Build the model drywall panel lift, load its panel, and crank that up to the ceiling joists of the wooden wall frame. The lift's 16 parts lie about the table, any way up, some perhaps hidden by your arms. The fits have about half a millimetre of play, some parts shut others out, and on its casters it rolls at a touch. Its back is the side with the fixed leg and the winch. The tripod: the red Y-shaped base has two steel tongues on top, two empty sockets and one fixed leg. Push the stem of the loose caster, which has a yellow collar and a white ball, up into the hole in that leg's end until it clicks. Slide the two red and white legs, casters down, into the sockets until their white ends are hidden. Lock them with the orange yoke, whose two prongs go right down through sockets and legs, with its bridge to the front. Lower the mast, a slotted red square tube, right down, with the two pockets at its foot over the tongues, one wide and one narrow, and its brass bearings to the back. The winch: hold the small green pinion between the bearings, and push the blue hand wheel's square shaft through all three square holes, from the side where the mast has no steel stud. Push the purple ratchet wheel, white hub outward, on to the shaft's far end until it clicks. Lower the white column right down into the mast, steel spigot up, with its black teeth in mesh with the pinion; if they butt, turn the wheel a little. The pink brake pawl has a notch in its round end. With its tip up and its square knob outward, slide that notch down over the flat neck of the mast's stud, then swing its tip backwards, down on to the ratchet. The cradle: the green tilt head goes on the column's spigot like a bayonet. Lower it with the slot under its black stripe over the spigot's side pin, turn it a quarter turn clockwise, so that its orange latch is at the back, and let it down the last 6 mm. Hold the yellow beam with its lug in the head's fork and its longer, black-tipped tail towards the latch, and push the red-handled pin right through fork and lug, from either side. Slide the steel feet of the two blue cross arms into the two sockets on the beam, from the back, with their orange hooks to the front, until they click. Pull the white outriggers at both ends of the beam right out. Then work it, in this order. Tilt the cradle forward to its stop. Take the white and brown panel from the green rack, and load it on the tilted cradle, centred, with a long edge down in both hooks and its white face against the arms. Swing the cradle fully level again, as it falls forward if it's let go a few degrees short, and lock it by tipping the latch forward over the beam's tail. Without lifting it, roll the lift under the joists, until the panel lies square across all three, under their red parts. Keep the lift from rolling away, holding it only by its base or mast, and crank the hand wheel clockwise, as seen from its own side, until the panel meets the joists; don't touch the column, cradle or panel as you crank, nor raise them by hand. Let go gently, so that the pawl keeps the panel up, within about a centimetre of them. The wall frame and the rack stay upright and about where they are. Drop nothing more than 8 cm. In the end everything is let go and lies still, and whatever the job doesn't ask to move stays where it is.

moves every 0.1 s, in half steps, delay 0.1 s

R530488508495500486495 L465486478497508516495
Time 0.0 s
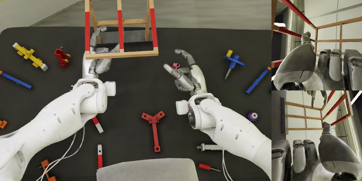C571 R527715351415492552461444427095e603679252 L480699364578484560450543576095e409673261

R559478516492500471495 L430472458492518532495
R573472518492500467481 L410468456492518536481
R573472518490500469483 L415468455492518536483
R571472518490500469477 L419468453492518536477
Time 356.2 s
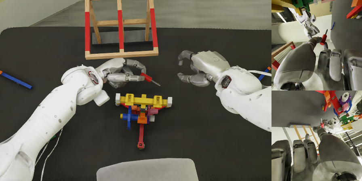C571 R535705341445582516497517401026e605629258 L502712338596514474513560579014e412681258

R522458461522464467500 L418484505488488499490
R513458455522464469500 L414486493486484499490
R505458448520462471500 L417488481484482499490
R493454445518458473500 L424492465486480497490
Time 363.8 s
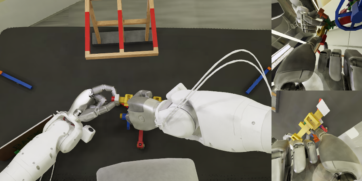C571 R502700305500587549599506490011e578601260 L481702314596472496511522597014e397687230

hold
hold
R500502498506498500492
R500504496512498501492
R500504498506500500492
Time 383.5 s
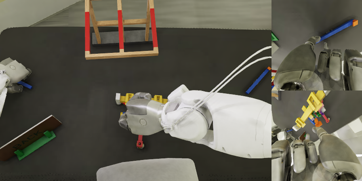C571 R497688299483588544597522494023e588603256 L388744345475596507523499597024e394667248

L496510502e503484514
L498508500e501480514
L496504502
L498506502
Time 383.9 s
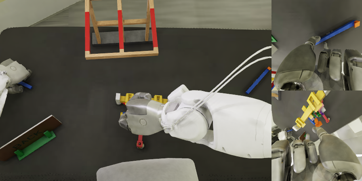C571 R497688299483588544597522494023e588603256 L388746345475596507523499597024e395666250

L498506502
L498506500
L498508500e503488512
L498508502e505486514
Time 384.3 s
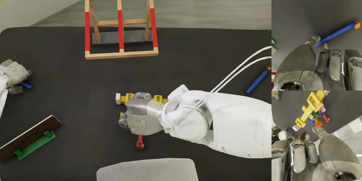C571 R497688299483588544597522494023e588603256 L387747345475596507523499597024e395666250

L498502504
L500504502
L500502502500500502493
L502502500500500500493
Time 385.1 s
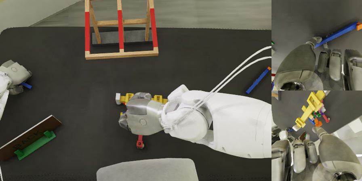C571 R497688299483588544597522494023e588603256 L387749345474596507523500597015e397665253

L500502500500500500486e502490508
L500498504500500500486
L500500502500500500493
L500500500502500500493
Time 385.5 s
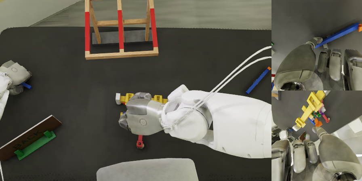C571 R497688299483588544597522494023e588603256 L387750346474596506523500597010e397664254

L498500500500500500493
hold
hold
hold
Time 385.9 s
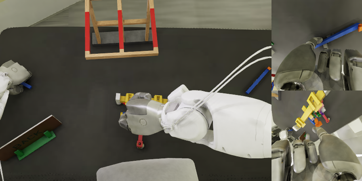C571 R497688299483588544597522494023e588603256 L387750346474596507523500597010e397664254

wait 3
L508478500502494500493
L516456501502490498493
L528466504504480498493
L540484504506472498493
L540508502506474498493
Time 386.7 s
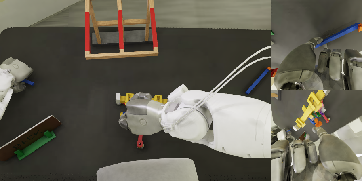C571 R497688299483588544597522494023e588603256 L392744346474596506512497599010e394661250

L536526502504478498493
L520520501502488498493
L504504500
hold
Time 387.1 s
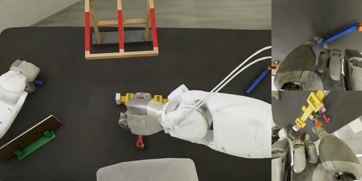C571 R497688299483588544597522494023e588603256 L398747347475597505499494600010e394663250

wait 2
L502504500
L502506500
L500508500
L498508500
L500508500
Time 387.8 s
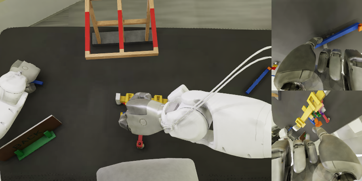C571 R497688299483588544597522494023e588603256 L398748347475597506498494600010e394663250

L502506500
L500504500
hold
hold
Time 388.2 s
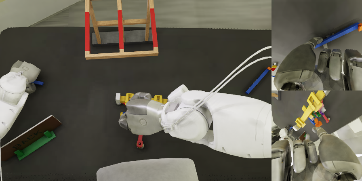C571 R497688299483588544597522494023e588603256 L398749347475597506498494600010e395664251

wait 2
L500500498500500500517
L500500498500500500517
L500500500500500500510
hold
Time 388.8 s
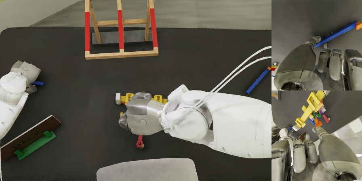C571 R497688299483588544597522494023e588603256 L398749347475597506498494600020e394663250

hold
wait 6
L506480498500502500500
L510462499
L506460500498510502500
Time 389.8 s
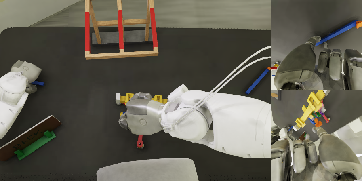C571 R497688299483588544597522494023e588603256 L399747346475597506499494600021e394663250

L506466498494518502500
L504474498492528502500
L502482500492534502500
L500490502496520502500
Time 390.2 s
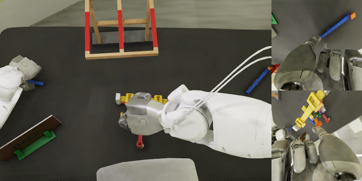C571 R497688299483588544597522494023e588603256 L400740346475597505517499599021e392659249

hold
hold
hold
L498508500
L496516502500498500500
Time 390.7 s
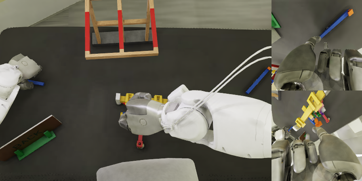C571 R497688299483588544597522494023e588603256 L400739346475597506522500598021e393658250

L496520500
L496516500
L496514502500498500500
L498510500
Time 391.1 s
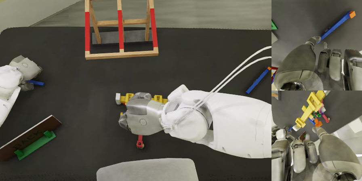C571 R497688299483588544597522494023e588603256 L399742346475597506521500598021e394660251

L498508500
L498510502
L500512500
L498510500500498500500
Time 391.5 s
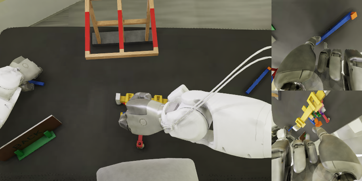C571 R497688299483588544597522494023e588603256 L399745347475597505520500598021e395661252

L498508500
L498508500
L498508500
L498508500
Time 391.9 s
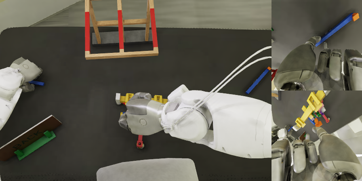C571 R497688299483588544597522494023e588603256 L398746347475597505519500598021e395662252

L498508500
L500508500
L500506500
L498506500
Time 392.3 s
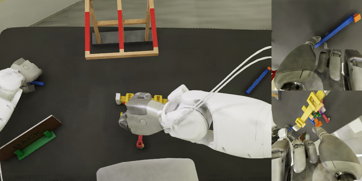C571 R497688299483588544597522494023e588603256 L398748347475597505519500598021e396662253

L498506500
L500504500500500500496
hold
L500502500500500500495
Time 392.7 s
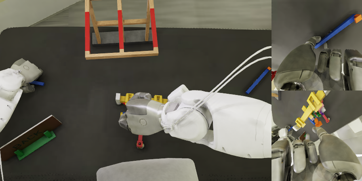C571 R497688299483588544597522494023e588603256 L398749347475597505519500598021e396663253

L500504500
L500504500
L500504500
L500502500500500500485
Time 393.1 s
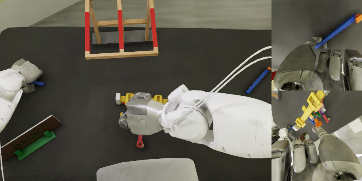C571 R497688299483588544597522494023e588603256 L398749347474597505519500598016e396663253

L500500500500500500485
L500500500500500500493
L500500500500500500493
L500500500500500500493
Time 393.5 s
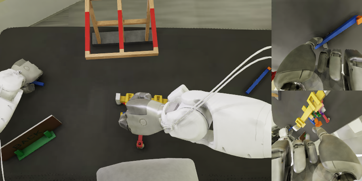C571 R497688299483588544597522494023e588603256 L398750347474597505519500598010e396663253

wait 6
R500498500498500502500 L506472502504500500493
R500498500496502504500 L510444505506500498493
R498494504490508505500 L517428509514502497493
R496488506485512509500 L531424510520504497493
R500484508481514513500 L541420511524508499493
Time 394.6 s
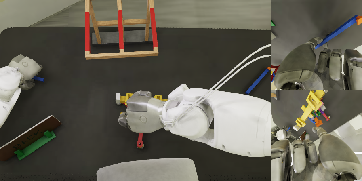C571 R497687299481590540596525489023e589604256 L402738348476596513521492597010e392659249

R501480510477518517500 L552418509528510500493
R507476512474522524500 L554418499526514508493
R513474513472524528500 L551420489519518515493
R523472513472524530500 L552426475511522521493
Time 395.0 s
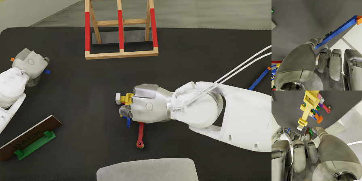C571 R497682301472592527588536470023e595608255 L414720349475591533531475592010e387653242

R531472514474522534500 L550434461504524528493
R541476513474522538500 L551442447494526532493
R547478513474522538500 L550450439488528531493
R553484511472520538500 L554454433484530527493
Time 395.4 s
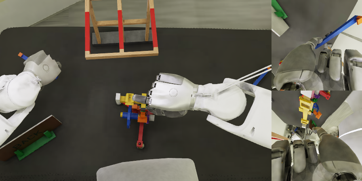C571 R505677304451586515570548447023e607617250 L426706339464585539553484583010e384648237

R556490509472518538500 L556458431481528523493e500468498
R556498509472516538500 L560462432479528517493e502466504
R554504507472514536500 L564460434481528511493
R552512505470512534500 L572464438484526501493
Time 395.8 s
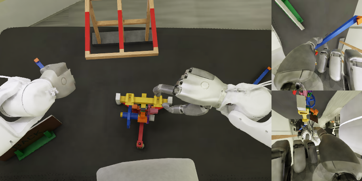C571 R516675306430571504547551428023e616627243 L439698324459584535571505570010e384643236

R548518503470510534500 L576466442484524493493
R542526501470510534505 L579466449487524487493
R538530500470510532505e515552487 L583466455491522483493e507474512
R532534500470508530500e513558489 L589470459493522480493e509472515
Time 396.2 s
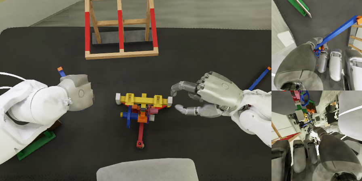C571 R526679306414550496529543414026e621637239 L456690311472590532583507555010e385640239

R528538500468508530500 L590470465497522476493
R522540501470510532500 L592476468497524478493
R520544501470510534500 L594480472499526480493
R512548499470510536500e491622453 L598488472499528484493
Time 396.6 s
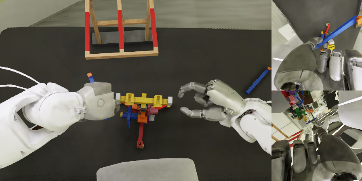C571 R530685307405531493517530406027e623652235 L473685304491594532591495541010e387637242

R510550501467514542500e479624449 L598492472499530488493
R502548504467516546500e465624448 L598500474496536496493e552472565
R494544506469516546500e453616451 L598508474494540504493e570464574
R488536505475514543500 L594512474493542512493
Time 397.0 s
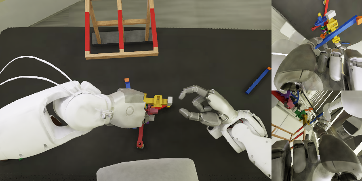C571 R531694308400497499500510401027e618679225 L498684298507595530598488515010e398633256

R485528509477514543500 L592518472493544516493
R492516506488508525500 L553510481495526510493
R498504500498502506500 L512502493500506502493e516484507
Le502486498
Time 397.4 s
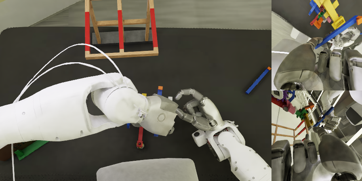C571 R529699309404475508492497400027e609694219 L512686293506597524600495492010e412629268

hold
hold
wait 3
R492500502
R484498501
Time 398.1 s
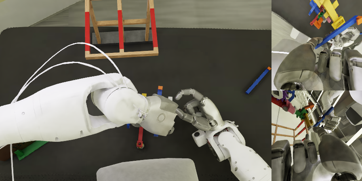C571 R529699310404475509492497400027e608694219 L512686293506597525600495492010e412628268

R482496501
R486494503e479524491
R486496501e475526486
R486498499500498502500
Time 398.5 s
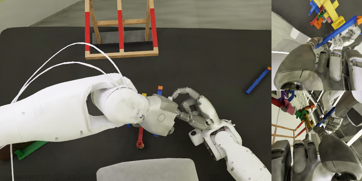C571 R526698310404475509492497400027e606696218 L512686293506597525600495492010e412628268

R490496501
R490498501
R490498501e479518489
R492498502e477522487
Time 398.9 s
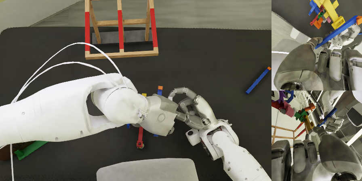C571 R524698310404474508492497400027e604699218 L512686293506597525600495492010e412628268

R492500500
R492498500
R492498500
R492498500e482514493
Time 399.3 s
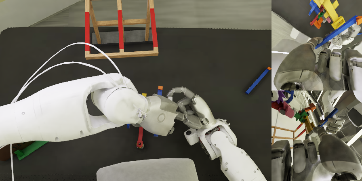C571 R522698310404474508492497400027e601701216 L512686293506597525600495492010e412628268

R492498502e479518491
R492498500
R492498500
R492498502
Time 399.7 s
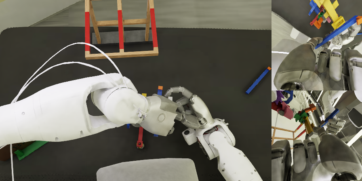C571 R521697311404474508493497400027e598703215 L512686293506597525600495492010e412628268

R492498502
R494498500e480514493
R496498500500500502485e483512491
R498500498500500502485
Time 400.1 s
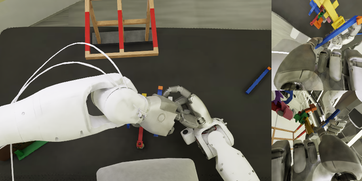C571 R519697311404474508492497400024e596705215 L512686293506597525600495492010e412628268

hold
hold
hold
hold
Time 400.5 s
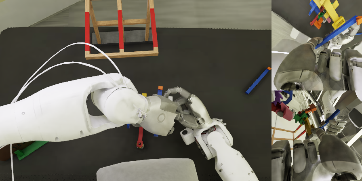C571 R519697311404474508492497400014e595705214 L512686293506597525600495492010e412628268

R500500500500500500486
R500500500500500500486
R500500500500500500490
R500500500500500500490
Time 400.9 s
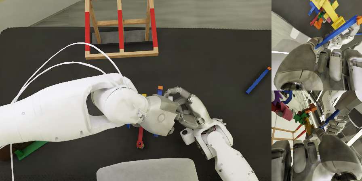C571 R519697311404474508492497400013e595705214 L512686293506597525600495492010e412628268

R500500500500500500490
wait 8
L508512502502490502493
L518526505506480504494
L512518501504488504494
L502504498e506488500
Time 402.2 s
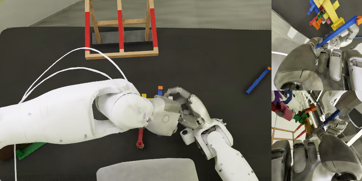C571 R519697311404474508492497400013e595705214 L514689294503596527600497500010e414628269

Le502488498
hold
hold
hold
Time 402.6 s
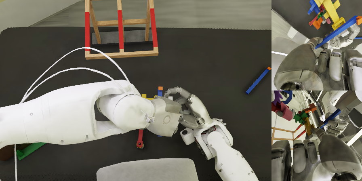C571 R519697311404474508492497400013e595705214 L514689294502596527600498501010e414626269

L498504502
L498506502502500498494
L500508500
L498508500500498498494
L498508500e500486496
